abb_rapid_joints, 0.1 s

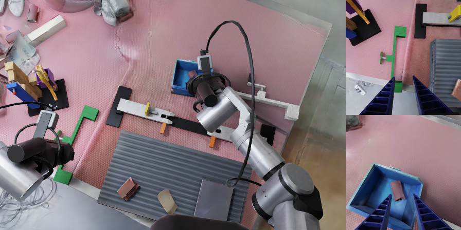R joints -68 -16 52 -49 -29 42 -53, 629 -15 84, 70 22 -68, 31 -95 1, 43. L joints 11 66 20 -139 61 85 59, 310 354 188, 44 -2 -90, -5 -100 0, 36. Camera 137 17 1105, 31 4 -95, 13 -99 0
T_ROB_R: MoveAbsJ [-67.8,-16.4,51.7,-49.3,-29.3,41.5,-53.3], vmax, fine, tool0;
T_ROB_R: g_MoveTo 42.7;
T_ROB_L: MoveAbsJ [10.9,65.6,20.2,-138.8,60.9,85.1,59.2], vmax, fine, tool0;
T_ROB_L: g_MoveTo 36.3;

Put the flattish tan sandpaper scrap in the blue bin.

T_ROB_R: MoveAbsJ [-65.4,-23.4,50.9,-67.4,-28.0,52.2,-48.6], vmax, fine, tool0;
T_ROB_R: g_MoveTo 43.5;
T_ROB_L: g_MoveTo 37.0;
